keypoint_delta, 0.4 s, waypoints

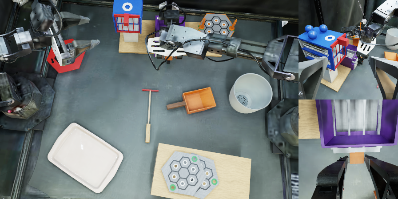R 81 857 423, 2 97 23, 100 -1 -4, 26. L -151 645 394, 87 27 40, 42 0 -91, 65. Camera 916, 1 96 30, 100 -1 0

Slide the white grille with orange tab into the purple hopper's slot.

R501500512511500500488501501 L500500500
